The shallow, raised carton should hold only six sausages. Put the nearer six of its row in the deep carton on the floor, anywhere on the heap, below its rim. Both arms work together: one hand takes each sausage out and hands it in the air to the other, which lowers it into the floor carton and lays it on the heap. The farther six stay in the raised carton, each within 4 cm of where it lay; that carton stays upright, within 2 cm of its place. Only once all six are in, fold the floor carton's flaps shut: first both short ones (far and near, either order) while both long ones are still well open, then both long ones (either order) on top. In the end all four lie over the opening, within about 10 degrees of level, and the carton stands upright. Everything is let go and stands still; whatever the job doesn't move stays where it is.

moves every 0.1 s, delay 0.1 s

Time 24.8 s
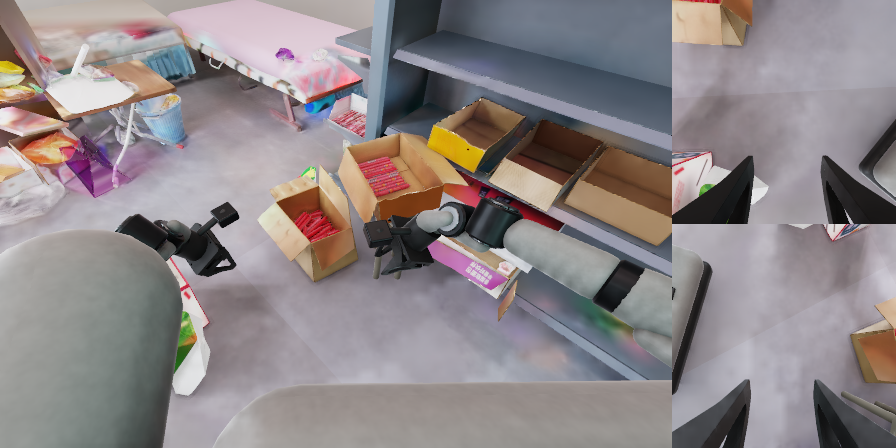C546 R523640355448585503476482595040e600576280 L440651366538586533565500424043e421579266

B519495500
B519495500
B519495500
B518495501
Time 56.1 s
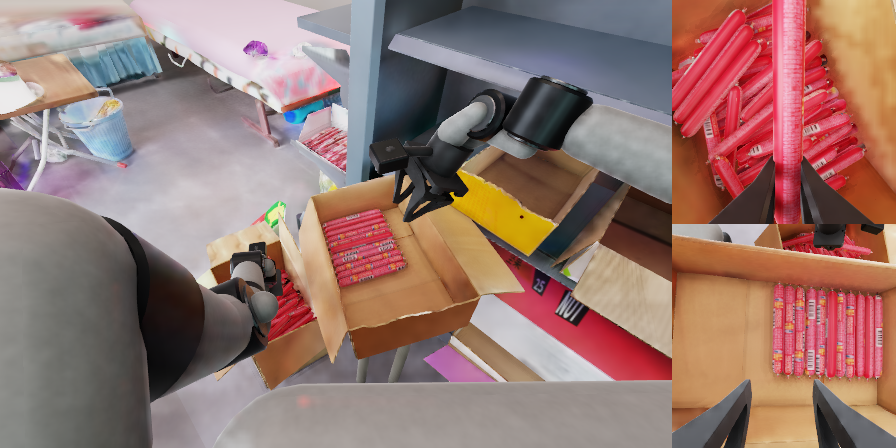C546 R522598347461592497472491595039e604551284 L450696370503593537599492514014e465589294

R502519500498500498500 L499522501
R502516501 L499520503497498499490
R501523500497501498500e497516505 L499528497497498499490
R500518500497501498500e497512504 L499523502496498500490
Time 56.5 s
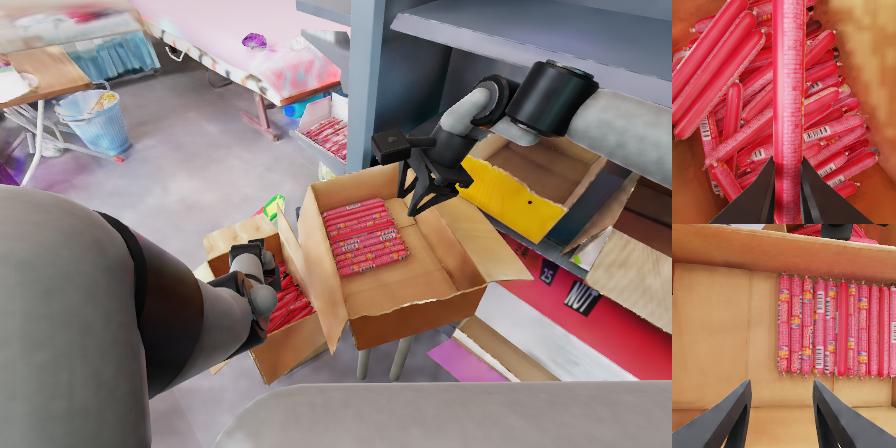C546 R528594349464593495471494595039e609547287 L454692371501594533598493516014e470587296

R500512501 L499517503497498499490
R500517502499501498500 L501522502
R501517500 L501520504498499499490
R500525499497501498500 L502529497497498499490
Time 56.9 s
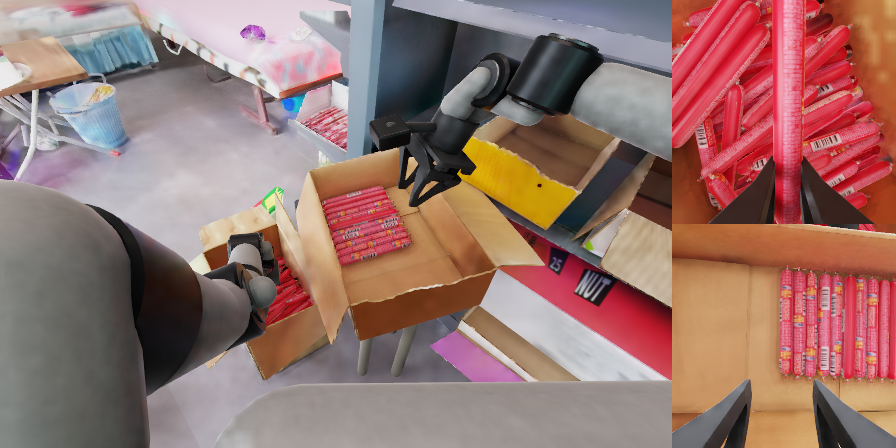C546 R526586350466594494473496596039e605539287 L452686373501595530599494515014e467582299

R500518500e497515502 L502524500495498499490
R500514499e498510501 L502517502496498499490
R501519501498500498500 L502520503
R502517503 L502517505499499499490
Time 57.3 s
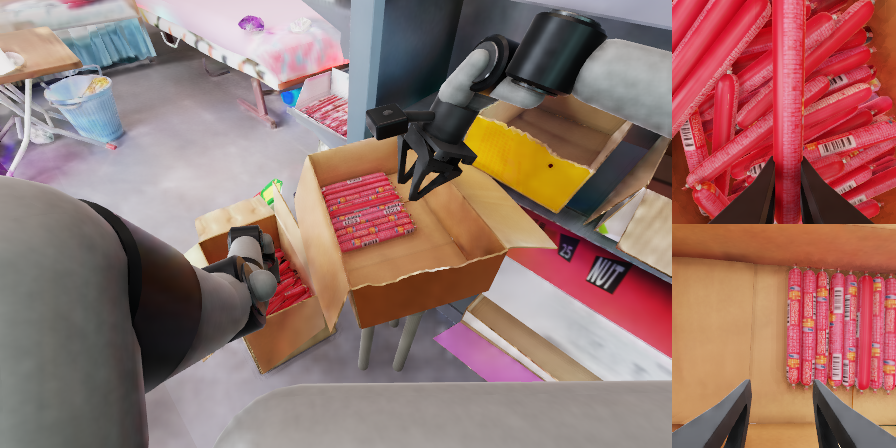C546 R527584350467594491472499596039e605537290 L453685373500597525598496518014e469582301

R502526499497501498500 L502524499
R500519498 L501519500496498499490
R500512499e497505500 L501512501497498499490
R500516500498501498500e496499501 L502506503
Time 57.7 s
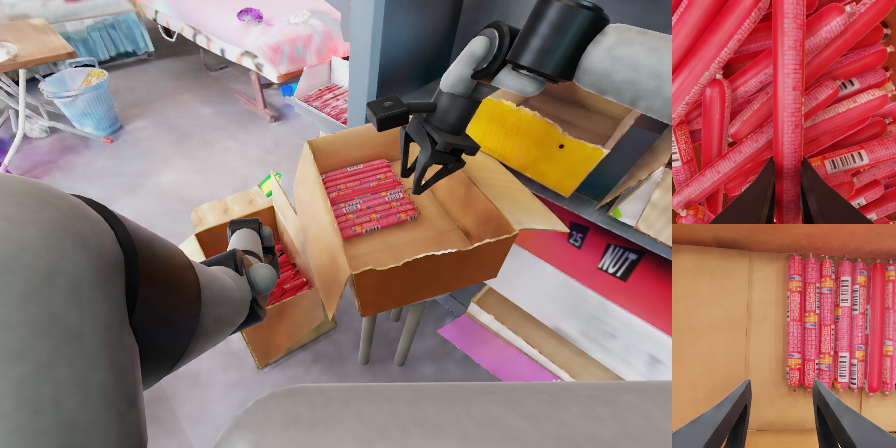C547 R527582347469595489473502596039e604534287 L452683370499598522598497518014e468581298

R501519502499501497500 L502504502
R500519501498500498500 L501502499
R500513501 L501502499
R500512501 L502502499
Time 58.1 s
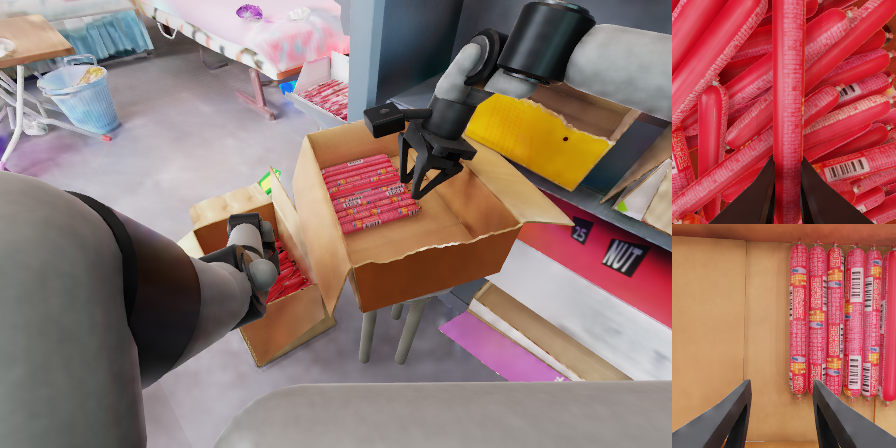C547 R528584348472595487474505596039e603531290 L454681372499598522598497519014e470579301

R499511500499499499500 L501502499
R499512499e496497502 L501502499
R499511499499500499500e496495502 L501502499
R500507501 L500502499
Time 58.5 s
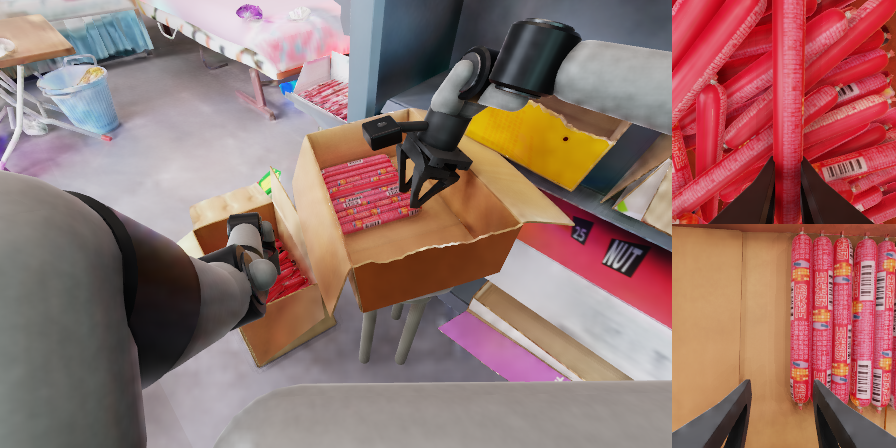C547 R528589348473595486474507596039e603532290 L454681372500598522598496519014e470579301

R499505502500500499500
R499507501
R499506500
R500503501
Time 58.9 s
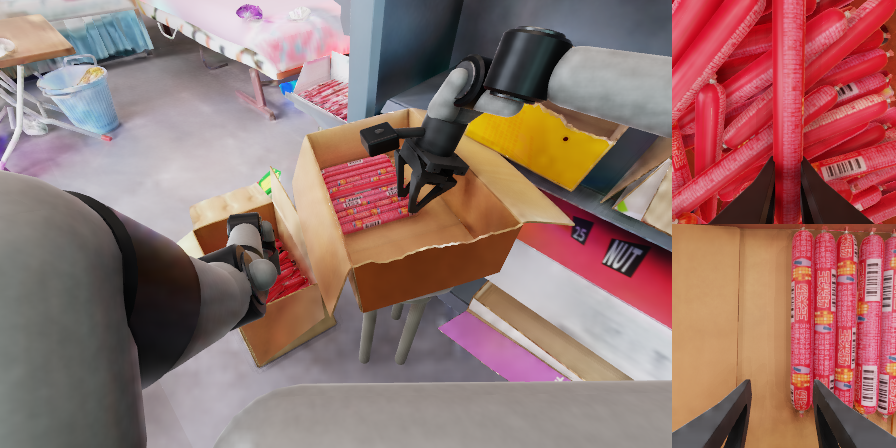C547 R528591348474595485474508596039e602531291 L454681372500598522598495519014e469579301

R501502501
R501502501
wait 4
L500501500500500500514
L500501500500500500513
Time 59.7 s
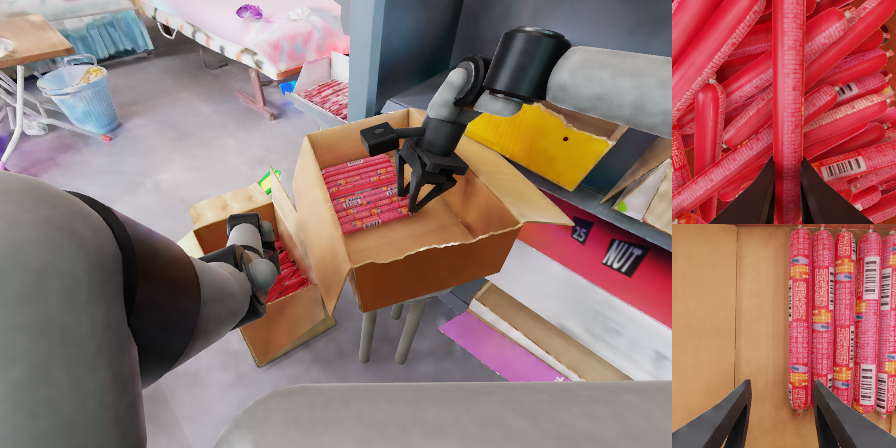C547 R528591349474596486474508596039e602531291 L454681372500598522598495519015e469579301

L500501500500501500511
hold
hold
hold
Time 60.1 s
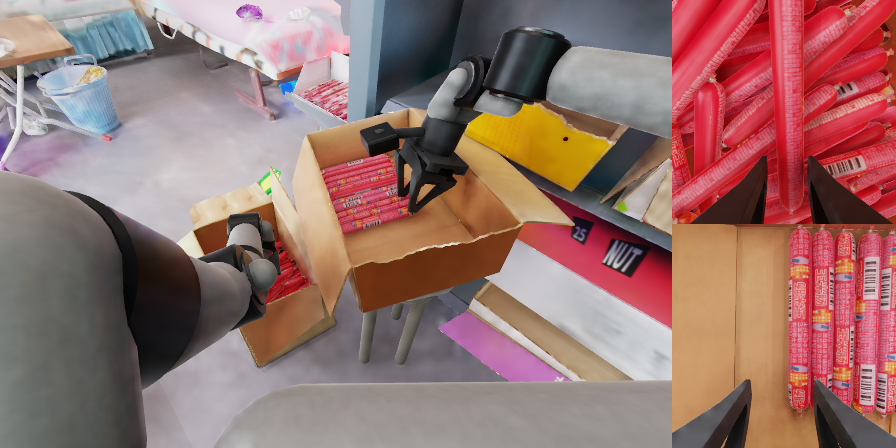C547 R528591349474596486474508596039e602531291 L454681372500598521598495519025e469579301

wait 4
L500500501e501503499
L498498502e503508496
L495494502e505515491
L496493499499501501500e507523485
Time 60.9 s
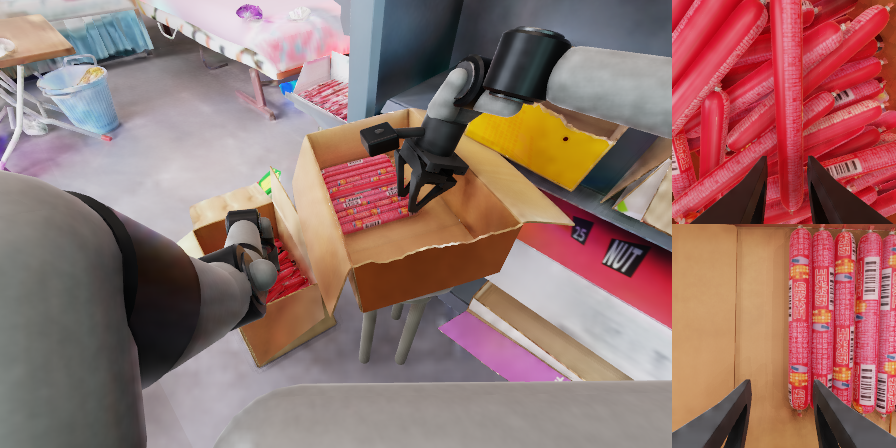C547 R528591349474596486474508596039e602531291 L453678374500597522598495519025e470580300

L500494493e509525483
L505492491e511525482
L506489492500499499500e510523482
L506491491e508518485
